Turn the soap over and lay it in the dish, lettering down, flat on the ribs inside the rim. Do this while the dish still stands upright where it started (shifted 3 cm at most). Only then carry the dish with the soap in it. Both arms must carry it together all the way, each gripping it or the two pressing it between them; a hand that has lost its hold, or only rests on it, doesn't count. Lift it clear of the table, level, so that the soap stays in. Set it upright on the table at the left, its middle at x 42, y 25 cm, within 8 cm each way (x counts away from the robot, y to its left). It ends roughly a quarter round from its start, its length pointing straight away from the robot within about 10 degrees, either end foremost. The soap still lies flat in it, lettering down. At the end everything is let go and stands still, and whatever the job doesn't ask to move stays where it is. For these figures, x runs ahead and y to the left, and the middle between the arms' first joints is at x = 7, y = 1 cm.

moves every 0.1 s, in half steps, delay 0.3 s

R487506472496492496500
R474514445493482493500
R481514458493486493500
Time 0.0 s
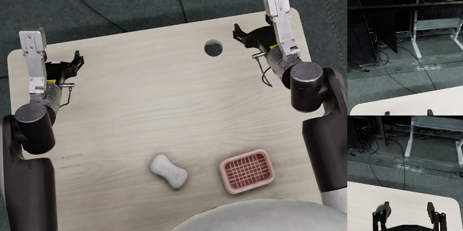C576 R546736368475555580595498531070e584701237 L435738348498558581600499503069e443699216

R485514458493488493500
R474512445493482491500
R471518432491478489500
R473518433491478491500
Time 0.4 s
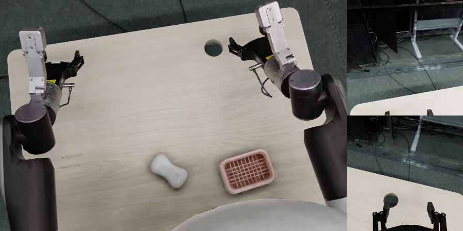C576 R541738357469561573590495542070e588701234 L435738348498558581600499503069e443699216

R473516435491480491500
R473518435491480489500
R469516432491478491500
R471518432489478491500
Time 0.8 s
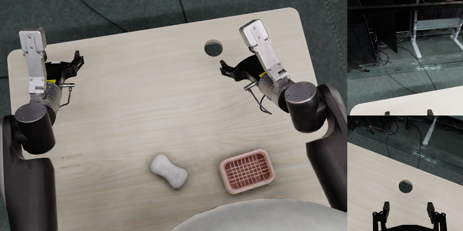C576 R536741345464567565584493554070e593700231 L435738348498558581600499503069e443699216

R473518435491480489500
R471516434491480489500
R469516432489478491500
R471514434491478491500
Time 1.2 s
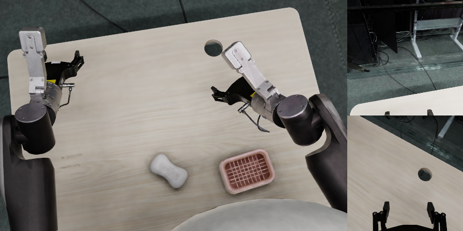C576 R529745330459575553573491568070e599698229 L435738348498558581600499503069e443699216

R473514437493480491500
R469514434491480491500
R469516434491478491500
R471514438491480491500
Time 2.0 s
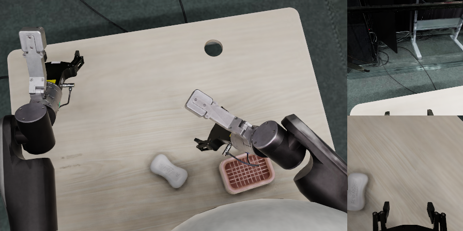C576 R518752304458586530550494586070e604696232 L435738348498558581600499503069e443699216

R465510436491486491500
R466510442493490495500
R478502465494498495500
R481502470493502491500e387544393
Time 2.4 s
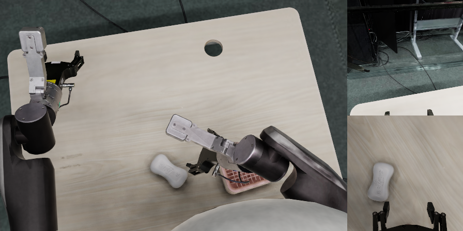C576 R511755290462591519539497592070e601697233 L435738348498558581600499503069e443699216

R478504461489504489500e374542387
R474508445485508488500e379532396
R482510450485508490500e408518421
R481508456485518492500e395508416
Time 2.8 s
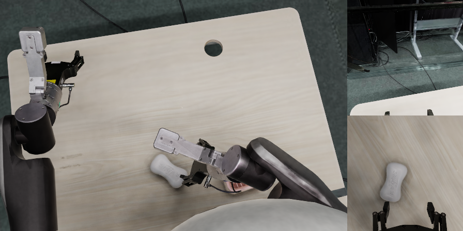C576 R508755287465592518537496593070e593699226 L435738348498558581600499503069e443699216

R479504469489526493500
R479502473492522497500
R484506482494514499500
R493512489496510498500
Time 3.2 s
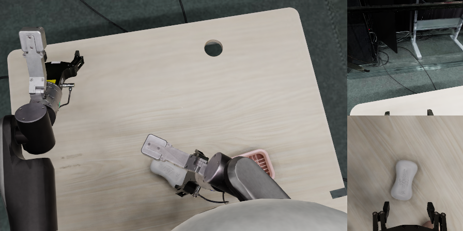C576 R506756281475596515547498588070e575702213 L435738348498558581600499503069e443699216

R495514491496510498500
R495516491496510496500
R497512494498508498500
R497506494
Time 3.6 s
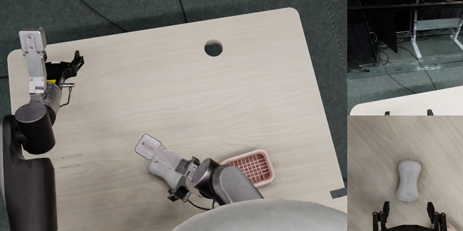C576 R504758278477596515555500584070e565701205 L435738348498558581600499503069e443699216

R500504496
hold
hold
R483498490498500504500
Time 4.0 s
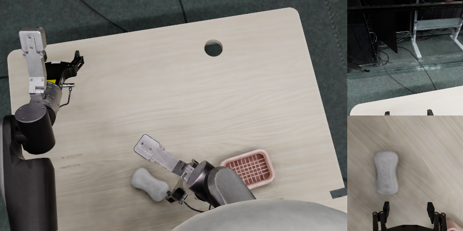C576 R503759278479596515558500582070e561699203 L435738348498558581600499503069e443699216

R472498483495498507500
R470496480495498507500
R483498490
R487500492498500502500
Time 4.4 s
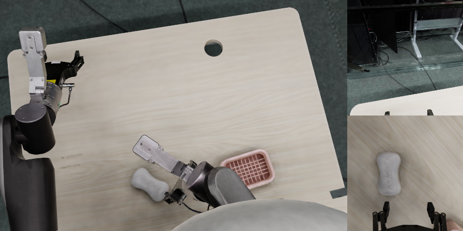C576 R500759276476596514557503582070e561699203 L435738348498558581600499503069e443699216

R485500490
R485500490498500502500
R485502490498500502500
R487502492498500502500
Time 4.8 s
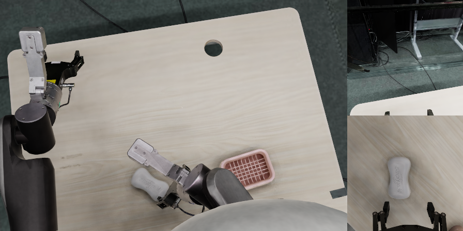C576 R497759274473595512556505583070e561699202 L435738348498558581600499503069e443699216

R487500490
R489500493498500502500
R493500495
hold
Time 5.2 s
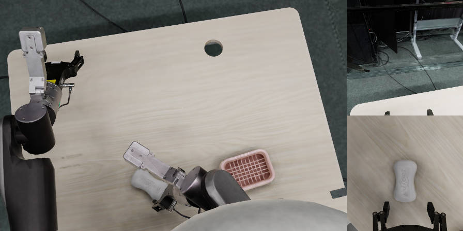C576 R494759272470595511555508583070e561699202 L435738348498558581600499503069e443699216

hold
hold
R498506502
R496510502
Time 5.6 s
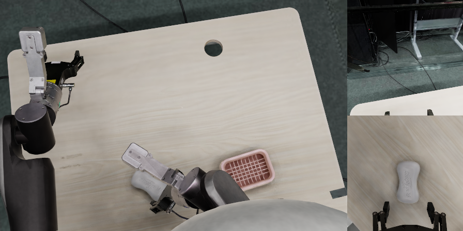C576 R494759272469595511555508583070e561699202 L435738348498558581600499503069e443699216

R496512502
R494512501
R494514503
R494514503
R496512504
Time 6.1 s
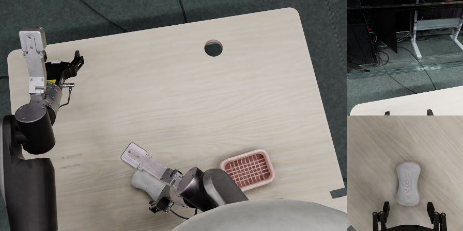C576 R493762272470595510555509583070e561700203 L435738348498558581600499503069e443699216

R496512502
R496514502
R496514504
R496512504
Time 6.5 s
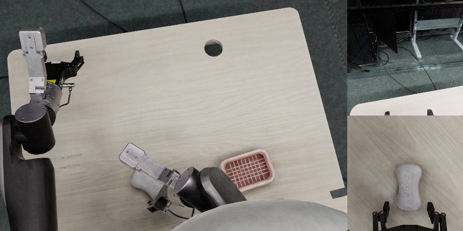C576 R492764272470595510555509583070e561700205 L435738348498558581600499503069e443699216

R496512504
R496514504
R496514504
R496514504
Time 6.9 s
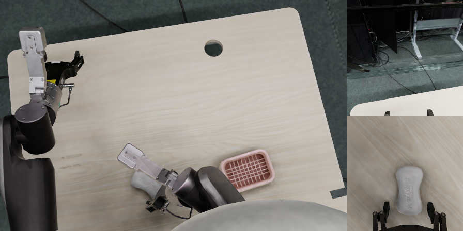C576 R491767272470595510555509583070e561700205 L435738348498558581600499503069e443699216

R496512504
R498506504502498500460
R500502502502498502460
R502502500500500500460
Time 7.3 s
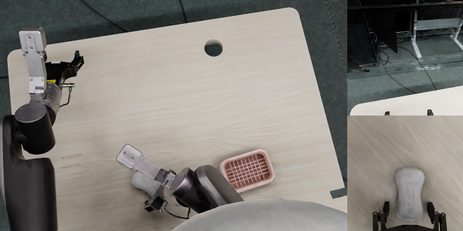C576 R490770273470595510555509583070e561700206 L435738348498558581600499503069e443699216

R502500500500500500460
R502500500500500500460
R502500500500500500460
hold
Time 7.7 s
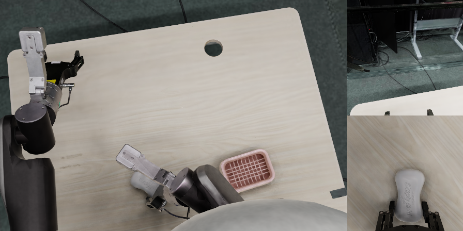C576 R489770273469595510555509583051e561701207 L435738348498558581600499503069e443699215

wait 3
R502470502502498504490 L514496485504508496500
R504440502501498508490 L527490471511516491500
R502452504503498506490 L517496474507512495500
R503456508506494517490 L520496468509516493500
R505446507507488529490 L537484458515526488500
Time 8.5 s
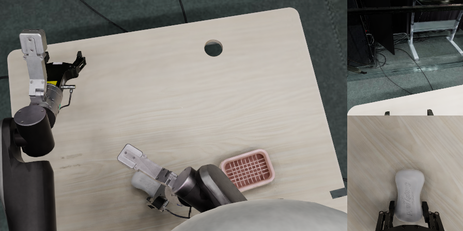C576 R490764273466593510554510584051e565701206 L439737345506555584600495496069e441699211

R515448512508488533490 L537492444513526489500
R517458510508488533490 L538490446515526490500
R519466508508488533490 L540488448515528488500
R517468508506488533490 L538490446515528488500
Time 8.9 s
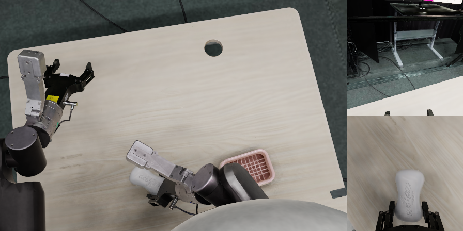C576 R490754275449585511545515588051e571701205 L445734338522546586597490480069e438698203

R517470508506488533490e554494502 L538488448515526488500
R517470510508488533490e555494508 L538492446514526487500
R523476513509488531490 L538490448515528488500
R517474508506488533490 L538490448515528488500
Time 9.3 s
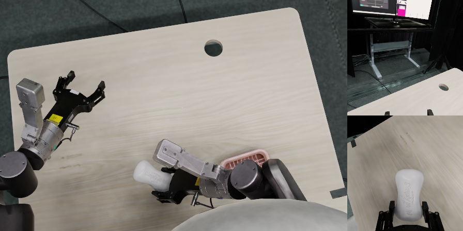C576 R492746276427568509531521593051e580699202 L455730327544531584590484458069e434696195

R517474510507488531490 L540490448514526485500
R517474510507488531490e534498522 L542490448514528485500
R515472512508488533490e535500532 L542490448515528488500
R517476512508488533490 L540490450515526488500
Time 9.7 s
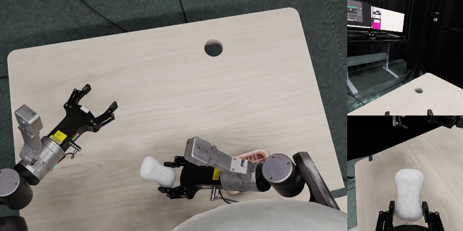C576 R496740277412547505517522596051e588699204 L464726316564516576577482439069e432694191

R515474512506488533490 L542488450515526488500
R515472514506488533490e525502547 L544486453515528488500
R515470514508488533490e530500556 L544484453516528486500
R517476510509486531490 L543484455516528486500e481496526
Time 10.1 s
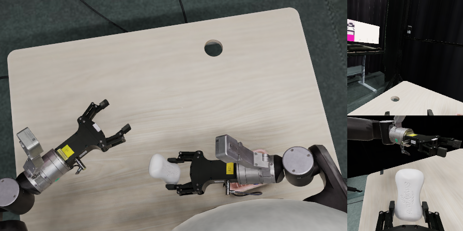C576 R498733279403523498502519598051e592699210 L473723305579501562561484422069e431694192

R513472512508486533490 L544486453516528486500e477494530
R508470515506488533490e502502557 L540490450515528490500
R503480512504494519490e517496546 L525496473509516493500
R507490505505494513490 L522494480509512493500
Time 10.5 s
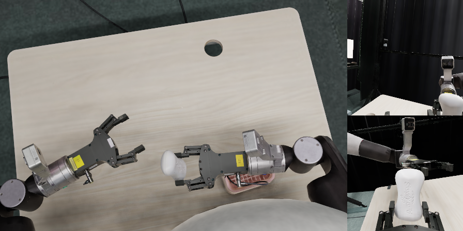C576 R502727280401498488488512599051e595699219 L483719294589485543541489410069e430694196

R507482505504492521490 L525490473511516491500e458482531
R505484507504492519490e531482568 L523494472509516495500e450474537
R506494505505494511490 L514500479504512498500
R504496504503494508490 L512500481504510498500
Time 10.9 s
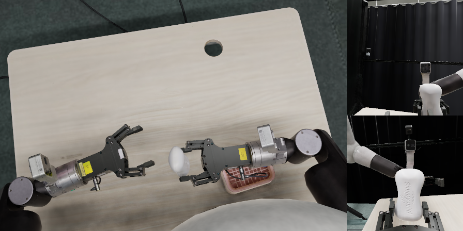C576 R503721282403481484482507598051e597699228 L489717288592475530530494405069e427693201

R502492502503494508490 L512498485504510496500e472482531
R504494502503496506490 L510498487504508498500e472480533
R502494502503496506490 L510500487504508500500
R502496500503496506490 L509498489504508498500
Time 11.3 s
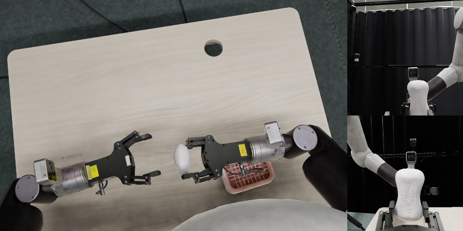C576 R504720283406474480478503598051e601696238 L492716284593471522522497403069e421690206

R502494502503496506490 L509496491504506496500
R502496502502496504490 L507500491502506498500
L503502492
hold
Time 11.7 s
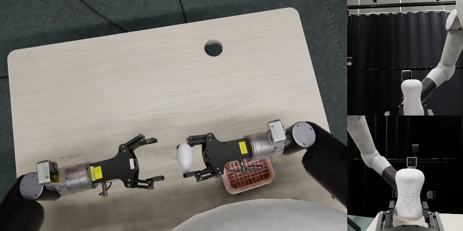C576 R505718283408469478477500597051e603693246 L494715282594469517518500402069e417687211

hold
hold
hold
hold
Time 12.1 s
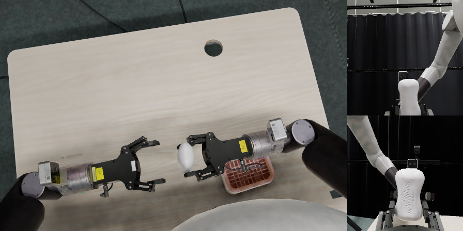C576 R505718283408469477476500597051e604691250 L494715281594469515516500401069e416686214

L520490502
L536482502500500502500
L538478498
L528482499498502502500e487488511
L516492498e486486515
L512494499
L516494502
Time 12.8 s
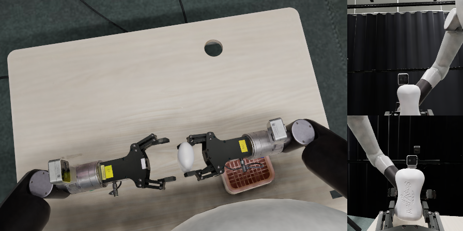C576 R505718283408469477476500597051e604691250 L501712282594470516516499401069e415685214

L518494500
L518494500
L518494502
L518494502e498494516
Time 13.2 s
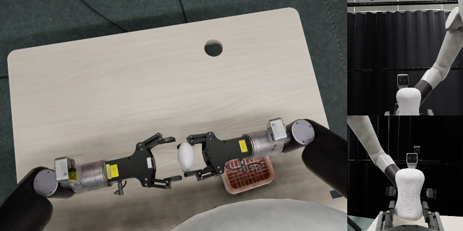C576 R505718283408469477476500597051e604691250 L503711282594471516516499401069e414684216

L516494500e496494516
L508496499502502500460
L502498500500502500460
L500500500500500500460
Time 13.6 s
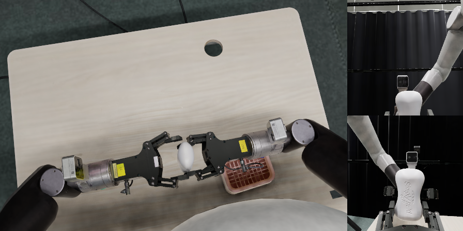C576 R505718283408469477476500597051e604691250 L506710283594470516516499401069e414684217

L502500500500500500460
L502500500500500500460
L500500500500500500460
hold
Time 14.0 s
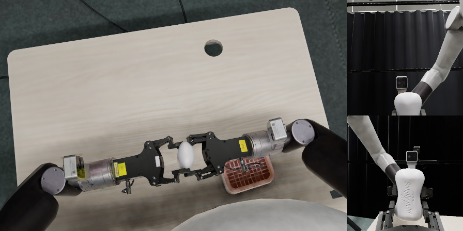C576 R505718283408469477476500597051e604691250 L506710282594470515515499401044e413683218

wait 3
R500500498500500500519
R500500498500500500519
R500500500500500500516
hold
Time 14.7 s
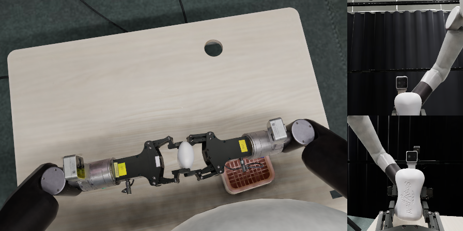C576 R505718283408469477476500597052e604691250 L506710282594470515515499401044e413683218

hold
hold
hold
R527510507500504498500
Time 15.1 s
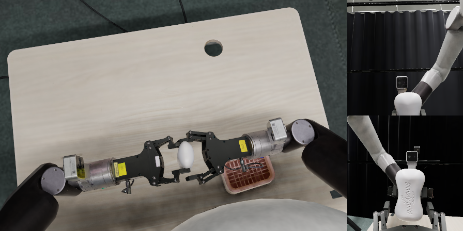C576 R505718283408468477476499597068e605690250 L506710282594470515515499401044e413683218

R555520516500510496500
R558526517501508492500
R555528516502504484500 L508508501497498508490
R560530521502500478500 L516514502496498516490
R562526523500500478500 L516512498496500518490
R560528523501498472500 L522516500495498524490
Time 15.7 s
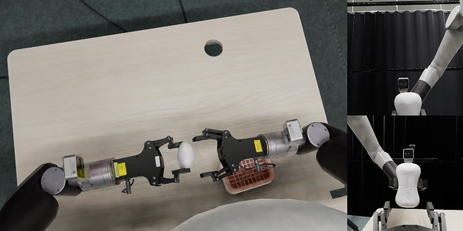C576 R515722286405473481481500598068e610685253 L507711283595473516516499401044e413683218

R562532525502496466500 L528522501492498531490
R540518519502496478500 L518512498496500520490
R536516518502496478500 L518512498498500520490
R544526517499492470500e521458525 L528526501492498531490
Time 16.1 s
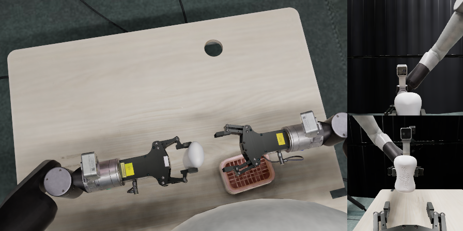C576 R528729290402493479479504598068e617679255 L512716283598492518518497402044e410680217

R555526528502492464460e523450529 L534522500492498533490
R553526528504490464460 L534522500494498534490
R551522528502490466460 L534522500494498536490
R552524524502492464477 L534522500492498535490
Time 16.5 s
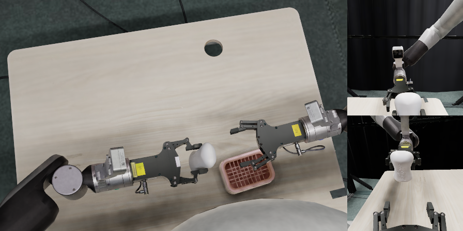C576 R536734293404513474475508596056e621672258 L518721284597513520520496402044e407677218

R553526526504492464489 L536520500492500533490
R551524526502492466500 L538520500494500534490
R551524526502492464500 L538520500494498534490
R553524526502492464500e497468528 L540520499494498532490
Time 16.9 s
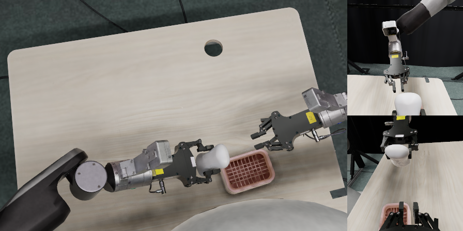C576 R547740297413538468471514595015e623665262 L524728284589540520524496403044e408676222

R551522528502490466500e492470531 L540520499494500534490
R553526528502490464500 L540520501492500533490
R547524528502492466500 L542518503492500533490
R547524526502490466500 L542522501492498533490
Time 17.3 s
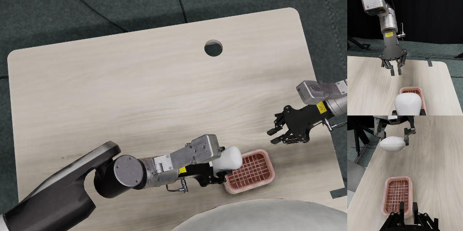C576 R559747301429559462469522592015e623660266 L530735284575564519527497404044e415679231

R544522523502490468500 L542522501492498533490
R538518522503492472500 L542526499492500533490
R519510512502496486500e490480521 L540528503494500532490
R503500506e494480515 L536528500493498527490
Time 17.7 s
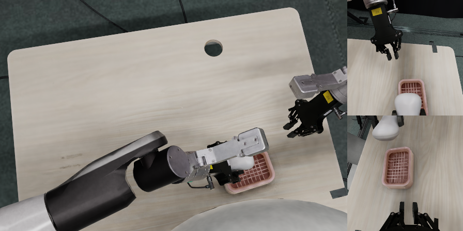C576 R569752306449575458469529590015e620657271 L537741284555582515530498405044e429683242

R504498504 L526522499494498519490
R499498506 L509520509502502514490
L504522504501502508490
L504522500499500506490e514482522
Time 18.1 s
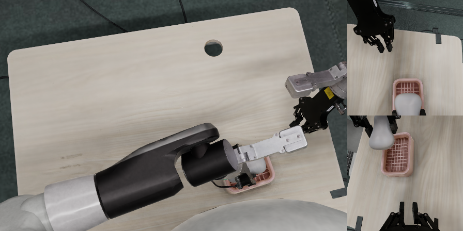C576 R572753307455578457469531590015e619655274 L544747284537592512531499405044e445682252

Re497486510 L504516502e511478525
Re497482510 L501512506502500504490
R504500502 L502514502500500504490
L504514498498500504490
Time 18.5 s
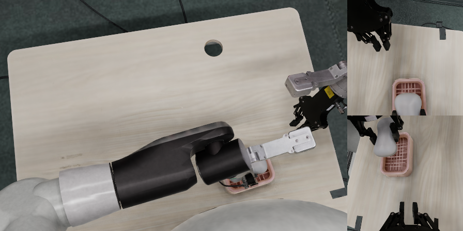C576 R571753307454578458469531590015e618654274 L544751285533594512531501405044e448679256

L502514498e512480521
L502508498e506480519
L497502508
hold
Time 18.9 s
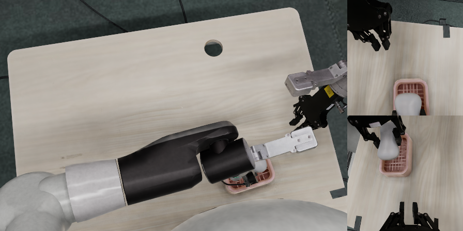C576 R572754307455578458469531590015e618653275 L545754283532594510532499405044e450678258

hold
hold
L506518499500504502490
L515538496500506502490
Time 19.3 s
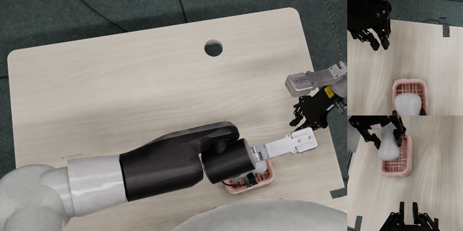C576 R572753307455578458469531590015e618653275 L545754284531594510531500405044e451676260

L510544497
L504542496
L500534496e511492507
Re497484510 L502524496e509490509
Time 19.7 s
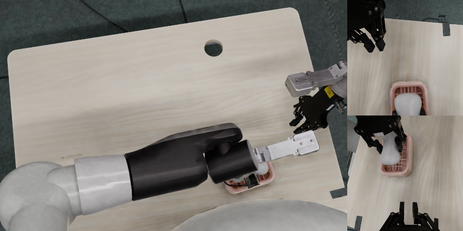C576 R572753307455578458469531590015e618652276 L547761284531595510529501404044e454675261

Re497484510 L498510504502502500514
R504498500 L496506502502500500507
L494506499500500502505
R500502496 L498502498
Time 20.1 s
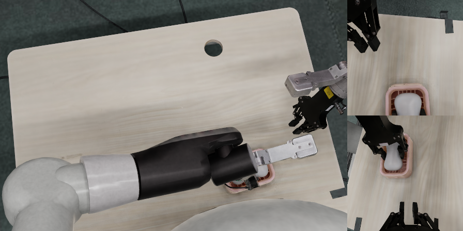C576 R571753307454578458469530590015e617652276 L548764284532594510528500404044e455675261

hold
hold
R482498496 L498484498
R465498488500502500500 L498466498
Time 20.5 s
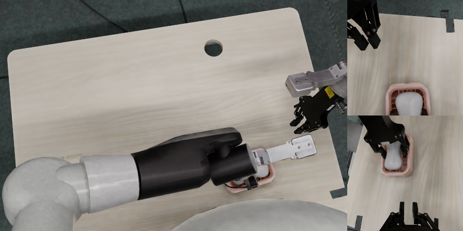C576 R572754307455578457469531590015e617651276 L547765284531595510528501404050e455675261

R448498480 L503450492504500500500
R442498475500502500500 L502444486510500503500
R437500473 L504468466513500506465
R441504473500502500500 L505492460515498508465e508520483
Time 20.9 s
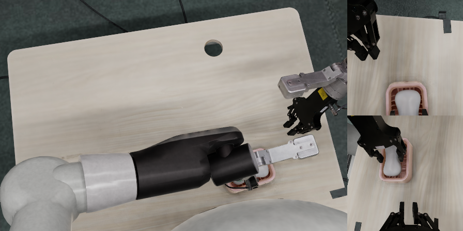C576 R565753305454578458470531590015e617650277 L547759284529595512528503404050e454675261

R462504482 L504504462507500505477e510502499
R470506482 L505502476510502503494
R468512482 L502504480511500505500
R466512480 L504506468507500505500e515506496
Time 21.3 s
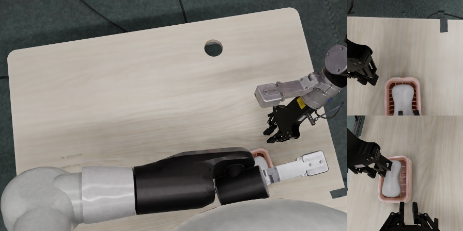C576 R554754301453579459471530591015e617650277 L547755277525595521529513405016e454678258

R474510483 L505504472506500503500e515492508
R483510488 L503504488506502503500
R489512489 L503508490504502502500
R491514491 L503508492
